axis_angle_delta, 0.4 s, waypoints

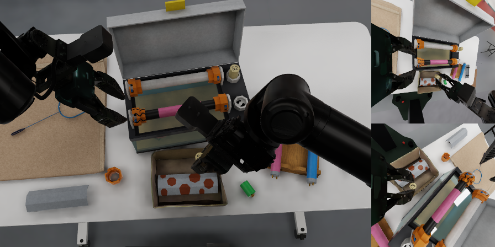R 394 -33 75, 21 27 -94, 79 -61 0, 24. L 482 145 181, 2 -50 -87, -99 -15 7, 54. Camera 152 5 824, 41 0 -91, -2 -100 -1

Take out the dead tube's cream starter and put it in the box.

right position: 0.1 -0.1 -1.8; rotation: -0.16 -0.29 -0.95 0.3; gripper: 1.7
left position: 0.0 0.0 0.0; gripper: 5.4
